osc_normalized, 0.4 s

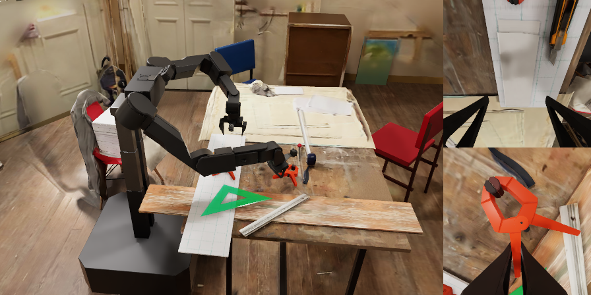R 625 -75 71, 26 15 -95, 50 -87 0, 13. L 373 218 103, 0 0 -100, -100 2 0, 96. Camera 502 -1548 1223, -9 82 -56, 99 11 0

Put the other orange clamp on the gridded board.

[-0.009, -0.007, -0.002, 0.001, 0.003, -0.004, 1.00, 0.000, 0.000, 0.000, 0.000, 0.000, 0.000, -0.96]
